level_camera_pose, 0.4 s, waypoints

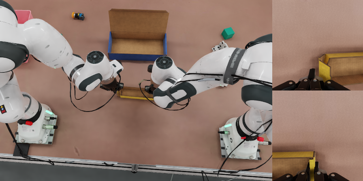R 127 1145 467, 1 100 0, 100 -1 -8, 10. L -98 1132 481, 17 99 0, 98 -16 -8, 0. Camera 1166, 1 92 39, 100 -2 0
R532786367501600500600499492010 L475783370517599500598484492000

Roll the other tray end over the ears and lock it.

R532786367501600500600499492000 L478781371522597498597478493026
